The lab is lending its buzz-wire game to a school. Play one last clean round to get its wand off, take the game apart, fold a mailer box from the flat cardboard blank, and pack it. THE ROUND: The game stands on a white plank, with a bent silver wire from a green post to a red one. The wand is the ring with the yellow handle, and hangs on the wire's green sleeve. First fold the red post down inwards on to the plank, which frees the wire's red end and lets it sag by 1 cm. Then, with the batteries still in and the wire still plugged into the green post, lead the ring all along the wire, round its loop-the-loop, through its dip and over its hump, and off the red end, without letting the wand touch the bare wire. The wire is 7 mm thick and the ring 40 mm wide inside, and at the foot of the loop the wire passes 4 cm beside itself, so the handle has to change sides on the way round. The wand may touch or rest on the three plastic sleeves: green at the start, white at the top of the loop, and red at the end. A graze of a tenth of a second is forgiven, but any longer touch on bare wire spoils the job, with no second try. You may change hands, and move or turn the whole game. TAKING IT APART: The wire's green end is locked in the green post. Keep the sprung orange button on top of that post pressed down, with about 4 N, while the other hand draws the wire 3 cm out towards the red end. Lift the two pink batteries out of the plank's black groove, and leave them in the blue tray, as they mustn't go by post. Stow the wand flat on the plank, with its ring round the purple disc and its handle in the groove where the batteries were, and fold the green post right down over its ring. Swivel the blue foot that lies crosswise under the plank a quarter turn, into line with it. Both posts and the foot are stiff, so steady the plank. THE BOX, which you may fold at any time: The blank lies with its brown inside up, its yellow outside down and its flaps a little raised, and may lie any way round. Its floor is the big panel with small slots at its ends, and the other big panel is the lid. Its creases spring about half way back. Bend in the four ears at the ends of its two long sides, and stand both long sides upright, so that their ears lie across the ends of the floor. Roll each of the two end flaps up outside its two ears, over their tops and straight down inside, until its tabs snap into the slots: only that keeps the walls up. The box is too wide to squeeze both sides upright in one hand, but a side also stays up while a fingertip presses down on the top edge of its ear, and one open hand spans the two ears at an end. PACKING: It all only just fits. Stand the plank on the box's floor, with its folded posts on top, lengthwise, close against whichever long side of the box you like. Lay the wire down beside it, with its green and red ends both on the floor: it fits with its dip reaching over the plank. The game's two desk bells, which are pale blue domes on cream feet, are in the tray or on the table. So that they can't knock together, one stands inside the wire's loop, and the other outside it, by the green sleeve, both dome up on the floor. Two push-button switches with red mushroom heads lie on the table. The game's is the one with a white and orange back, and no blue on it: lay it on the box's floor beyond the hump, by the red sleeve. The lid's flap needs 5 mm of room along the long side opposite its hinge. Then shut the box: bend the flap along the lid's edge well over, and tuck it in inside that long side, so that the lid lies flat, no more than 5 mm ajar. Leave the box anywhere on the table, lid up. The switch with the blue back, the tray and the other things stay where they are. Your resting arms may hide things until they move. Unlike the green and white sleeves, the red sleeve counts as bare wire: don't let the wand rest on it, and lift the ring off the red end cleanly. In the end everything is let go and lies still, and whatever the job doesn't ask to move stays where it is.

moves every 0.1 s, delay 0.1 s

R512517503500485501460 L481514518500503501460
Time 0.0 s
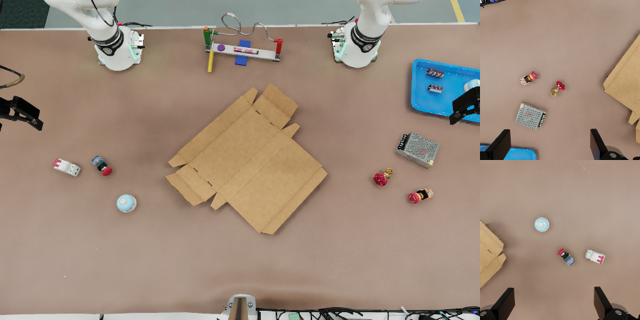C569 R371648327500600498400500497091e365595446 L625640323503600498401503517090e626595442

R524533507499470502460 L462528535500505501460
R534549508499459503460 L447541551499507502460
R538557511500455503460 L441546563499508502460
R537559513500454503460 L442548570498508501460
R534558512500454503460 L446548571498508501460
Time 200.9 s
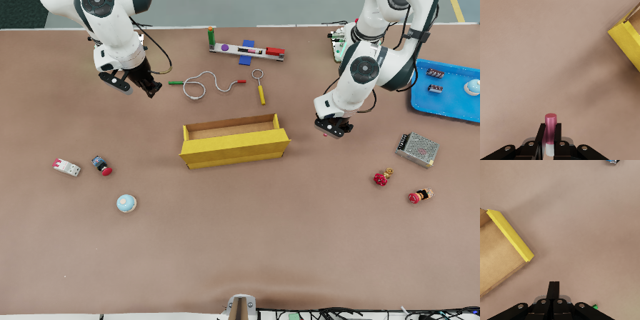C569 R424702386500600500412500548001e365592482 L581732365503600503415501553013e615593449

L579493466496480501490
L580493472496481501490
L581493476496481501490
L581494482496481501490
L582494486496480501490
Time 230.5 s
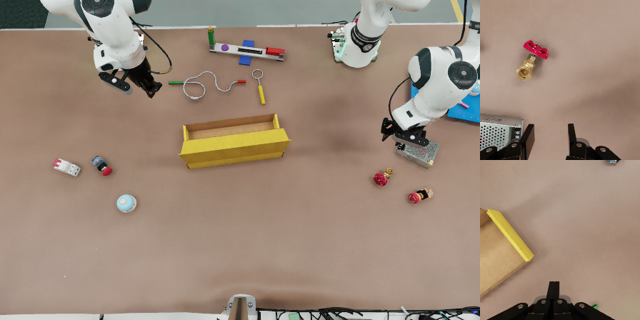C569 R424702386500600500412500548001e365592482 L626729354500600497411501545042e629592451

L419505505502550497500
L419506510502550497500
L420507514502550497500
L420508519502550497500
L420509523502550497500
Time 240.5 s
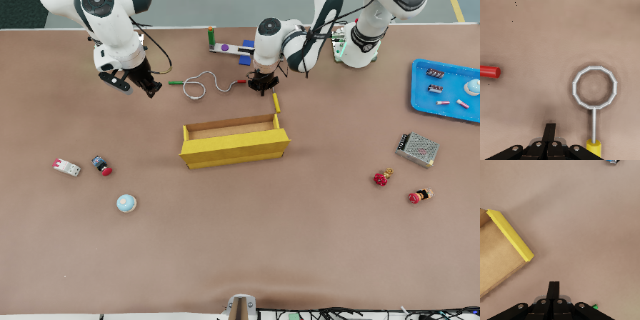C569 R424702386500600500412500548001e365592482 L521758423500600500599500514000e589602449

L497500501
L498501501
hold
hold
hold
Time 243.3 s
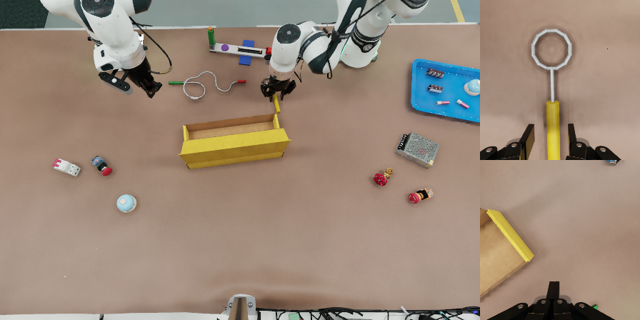C569 R424702386500600500412500548001e365592482 L535754414500600502599500514042e598598449

L498508495497500501500
L500507496
L501506497
L501504496
L501503496
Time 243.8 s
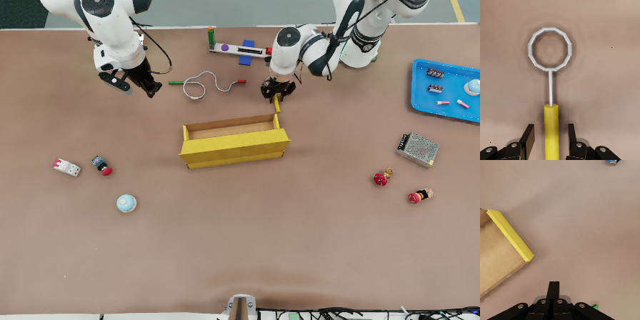C569 R424702386500600500412500548001e365592482 L535757414500600502599500514042e596599448

L500502496
L500501496
L500501496
L500501496
L501501498
hold
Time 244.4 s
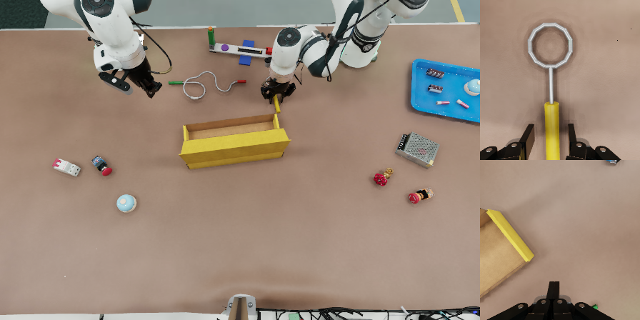C569 R424702386500600500412500548001e365592482 L535757413499600500599501514042e596599447

hold
hold
hold
hold
hold
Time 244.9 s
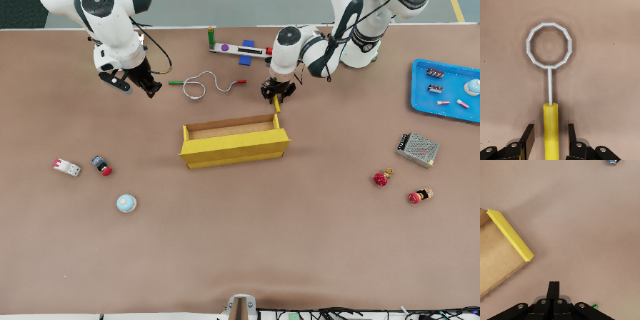C569 R424702386500600500412500548001e365592482 L535758413499600499599501514042e596600447

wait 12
L500498500501500500460
L500499500501500500460
L500499500501500500460
L500499501501500500473
L500500501501501499485
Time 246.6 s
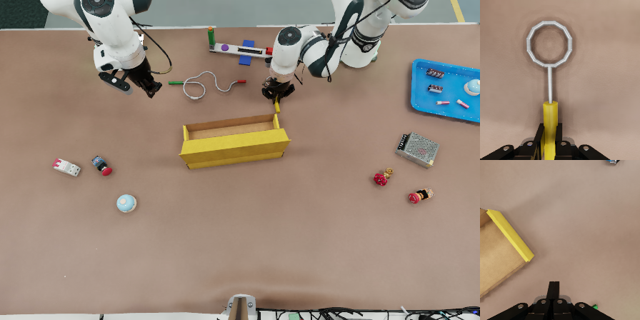C569 R424702386500600500412500548001e365592482 L535758413499600499599501514016e596599447

L500500502501501499485
L500500502501501499485
hold
hold
hold
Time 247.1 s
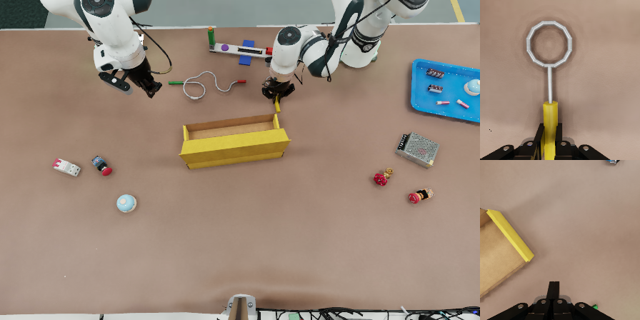C569 R424702386500600500412500548001e365592482 L536758414500600500599500514016e596599447

hold
hold
L498500499
L498500499
hold
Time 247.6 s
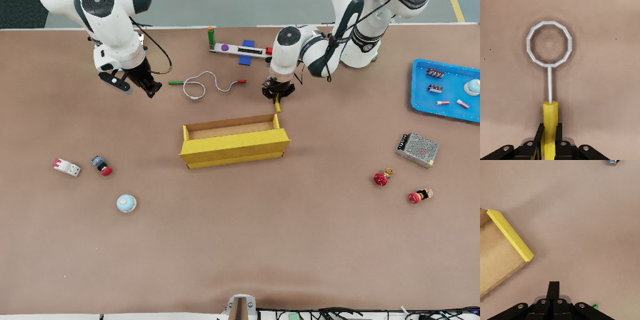C569 R424702386500600500412500548001e365592482 L536757413500600500599500513016e596599447

hold
hold
hold
L501481502500499500490
L502462504500498500490
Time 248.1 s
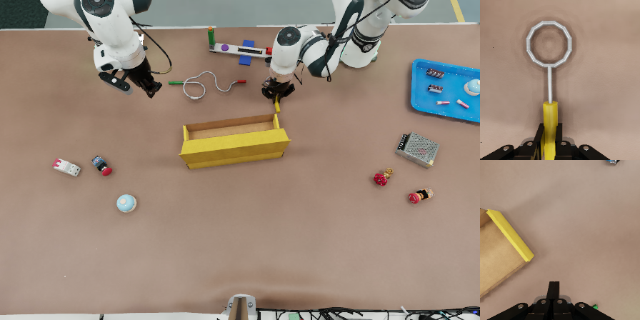C569 R424702386500600500412500548001e365592482 L535757413500600500599500514016e597599448

L500451509500496501490
L498447514500495501490
L494460525499487501490
L491477535499480501490
L486495542499476501490
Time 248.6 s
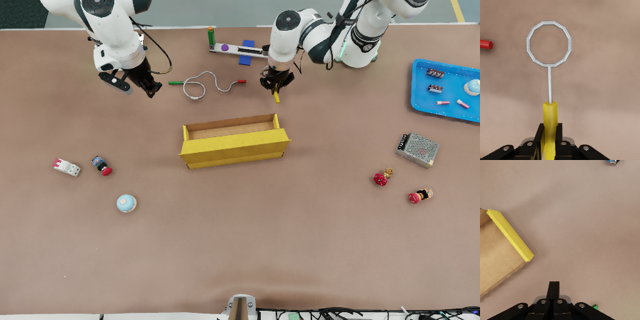C569 R424702386500600500412500548001e365592482 L532742418499600501597500524016e606594456

L481507546500475501490
L484510536500480501490
L483509535500479501490
L482510536500477501490
L484509530500481501490
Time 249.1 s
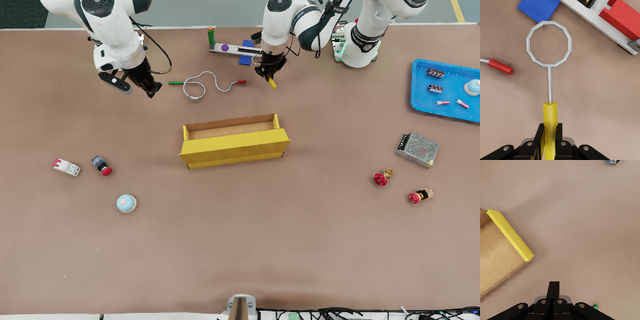C569 R424702386500600500412500548001e365592482 L527742433500600501587500549016e606593460

L481509534500480501490
L479509536500478501490
L480508530499481502490
L478509534499480501490
L477509536499478501490
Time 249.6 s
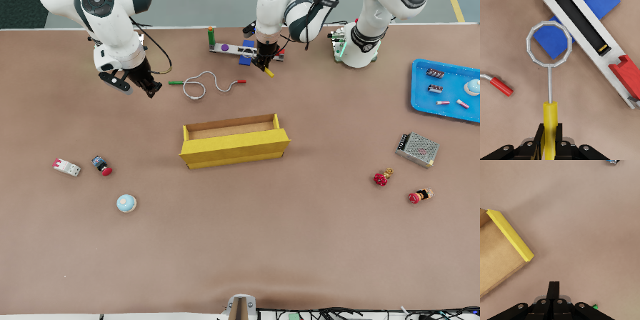C569 R424702386500600500412500548001e365592482 L523742446500600502574499568016e604594462

L480509529499481501490
L478509532499480500490
L478509534499479500490
L480509527499482500490
L479509531498481500490
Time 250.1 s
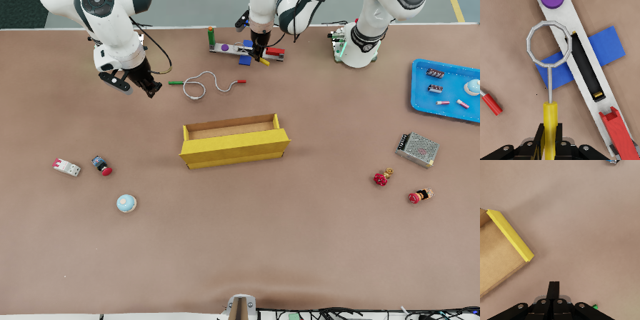C569 R424702386500600500412500548001e365592482 L517743460499600503554498584016e600595463

L479510532498479500490
L481509527498482500490
L480509527498484500490
L481509523498486501490
L481509520498486501490
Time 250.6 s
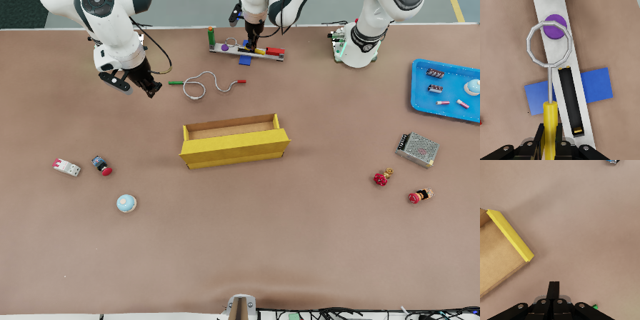C569 R424702386500600500412500548001e365592482 L512744471499600503534497594016e597596465

L483509517498488502490
L484509514498490502490
L487509508498493502490
L489511506498495502490
L491513504498495501490
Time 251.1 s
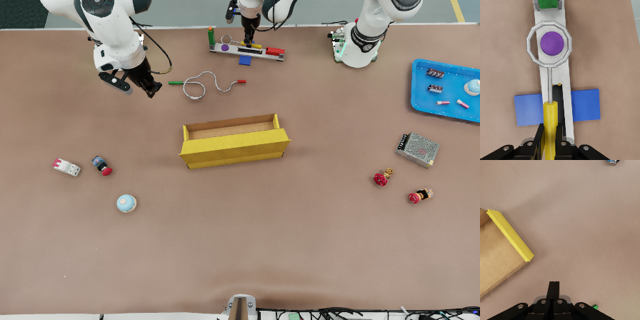C569 R424702386500600500412500548001e365592482 L509744476498600503524497597016e594597466

L492514505498496501490
L492515505498496501490
L492516506498496501490
L491515504498496502490
L491513502498497502490
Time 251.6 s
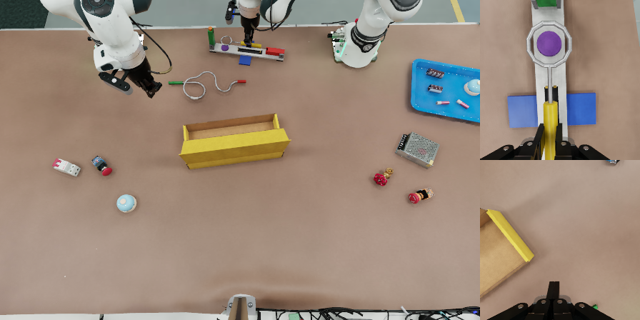C569 R424702386500600500412500548001e365592482 L509746479499600503519497598016e592598466

L492510500498498502490
L492509498497499502490
L492508498497499502490
L492508498497499502490
L494507499
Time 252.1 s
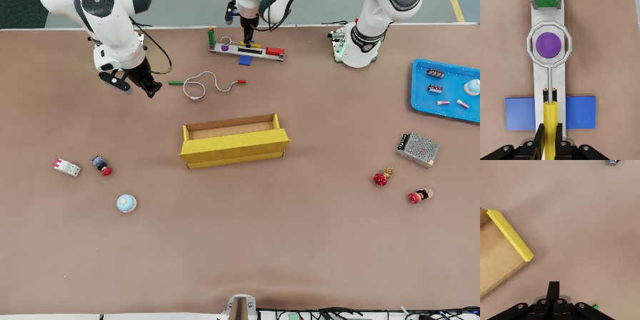C569 R424702386500600500412500548001e365592482 L508747479498600502518498598016e590599466

L496506500
L498503499
L499501499
hold
L500498499
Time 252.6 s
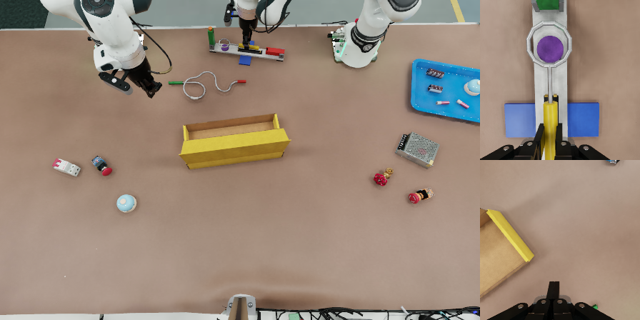C569 R424702386500600500412500548001e365592482 L507749479498600501518499598016e588600466

L501498500
L501498500
L501498500
L501498500
L501498500
L501498500
L501498500
L501498500
L501498500
L501498500
L501498500
L502498500
L502499500
L502500500
L503500500
L503500500
L504506500499500498490
L505511500498500496490
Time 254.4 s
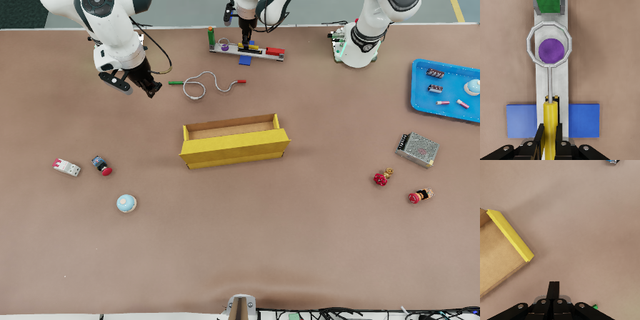C569 R424702386500600500412500548001e365592482 L506749479497600501518500598016e588600466

L504512500498500496490
L500513501499500498490
L496515501
L494515500
L494515500
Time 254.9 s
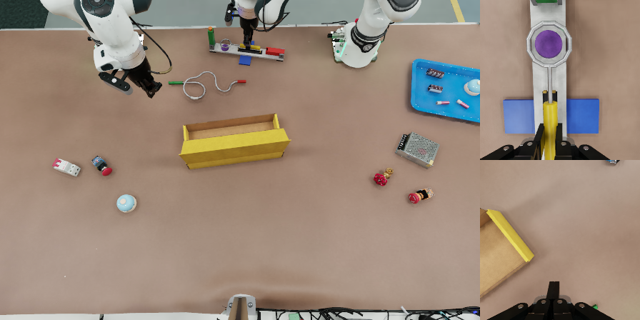C569 R424702386500600500412500548001e365592482 L509750479500600499518501598016e588600466

L493515500
L492515500
L491516500
L492514499
L494512499
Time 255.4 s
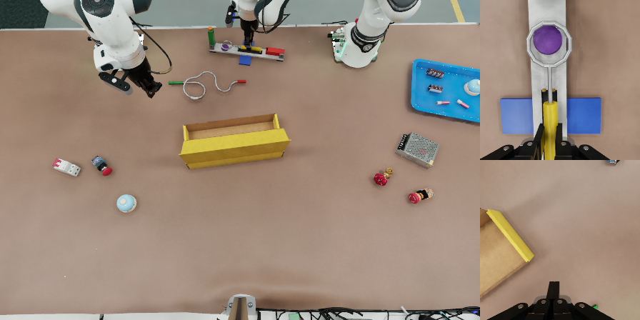C569 R424702386500600500412500548001e365592482 L509752479500600499518501598016e587601466

L494511499
L494511499
L494511499
L494511499
L494511499
L494511500
L495510500
L495509500
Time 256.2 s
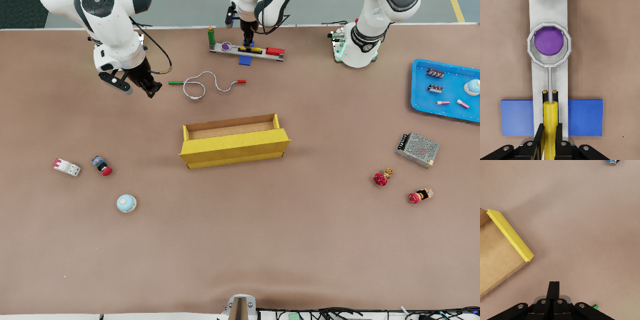C569 R424702386500600500412500548001e365592482 L509753479500600499518501598016e586601466

L496509500
L496509500
L496504500
L496500500501500499490
L495500500
L493499501
L492501501501500500490
L492503502
L493506502
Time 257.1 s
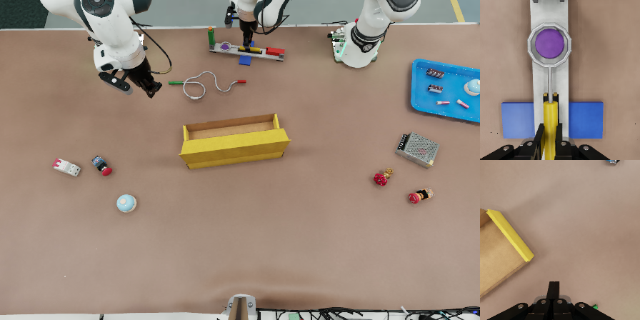C569 R424702386500600500412500548001e365592482 L508753479499600499518501598016e586601466

L493507502
L493508502
L494508501
L496506500
L498504500
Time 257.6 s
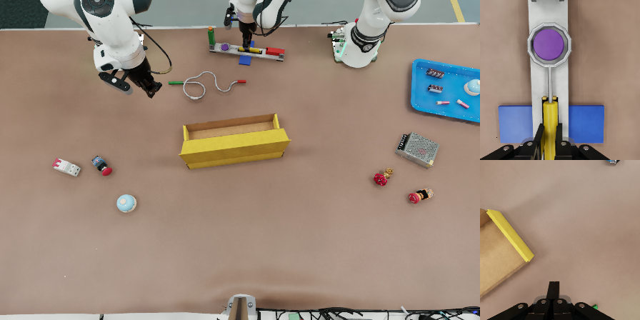C569 R424702386500600500412500548001e365592482 L507754479499600499518501598016e584602465

L499504500
L499504500
L499504500
L500504500
L500504500
L500504500
L500503500
L500503500
hold
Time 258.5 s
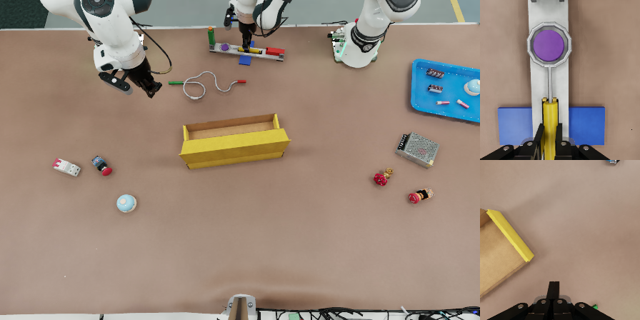C569 R424702386500600500412500548001e365592482 L507755479499600499518501598016e584603465

hold
R515505511498483503500 L502500499500500499514
R531509521496467505500 L504498498500500498513
R546511531495455506500 L504477498500500498513
R553512535495451507500 L505456498500500499506
R554513535495450507500 L511434498
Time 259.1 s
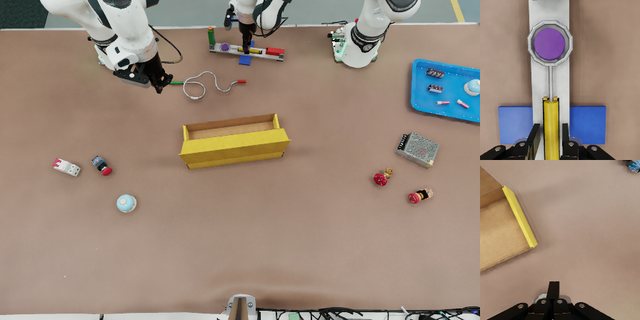C569 R435703394496600496401497516001e365592482 L507754479500600499517501598029e587601466

R552514534495450507500 L518417498
R552515533496450506500 L538425496500501501514
R552516533496450506500 L556440494501501502514
R549516534496450507500 L577464491501501502514
R547516535496450507500 L589480488
